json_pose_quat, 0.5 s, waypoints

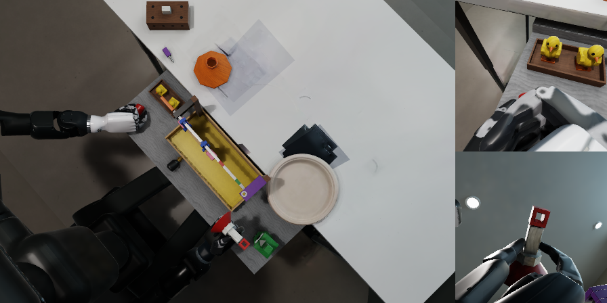R 375 -166 204, 28 12 95, 95 -15 -27, 17, tips -10 89 177, -15 128 188, -23 87 125, -40 84 125, -57 84 116. L 359 318 -43, 68 28 -68, 39 -92 2, 37, tips 21 92 170, 22 152 175, 26 104 118, 46 107 114, 62 108 107. Camera 437 -63 1102, 6 8 -100, 80 -61 0
{"right": {"position": [0.375, -0.166, 0.204], "rotation": [0.650, -0.147, 0.051, -0.744], "gripper": 0.017, "thumb": [-0.010, 0.089, 0.177], "index": [-0.015, 0.128, 0.188], "middle": [-0.023, 0.087, 0.125], "ring": [-0.040, 0.084, 0.125], "little": [-0.057, 0.084, 0.116]}, "left": {"position": [0.359, 0.318, -0.043], "rotation": [0.072, -0.897, -0.186, -0.395], "gripper": 0.037, "thumb": [0.021, 0.092, 0.170], "index": [0.022, 0.152, 0.175], "middle": [0.026, 0.104, 0.118], "ring": [0.046, 0.107, 0.114], "little": [0.062, 0.108, 0.107]}}

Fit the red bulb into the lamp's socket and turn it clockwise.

{"right": {"gripper": 0.000, "thumb": [-0.010, 0.088, 0.177]}, "left": {"position": [0.359, 0.319, -0.035], "gripper": 0.000, "thumb": [0.021, 0.096, 0.169], "index": [0.022, 0.148, 0.174]}}
